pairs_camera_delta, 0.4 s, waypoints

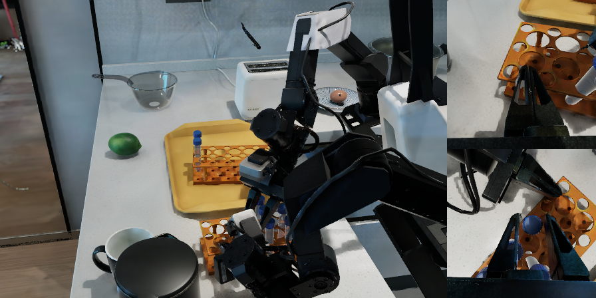R 57 138 837, -41 91 -7, -80 -32 52, 25. L 1 185 842, -46 -17 87, 88 -21 43, 0. Camera 658, 0 -86 -51

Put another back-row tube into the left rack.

R: position x=-2 y=-26 z=-12 rotation rx=+0.2 ry=+0.0 rz=+0.2 grip=-1 | L: position x=+7 y=+14 z=+5 rotation rx=-0.6 ry=+1.1 rz=-2.8
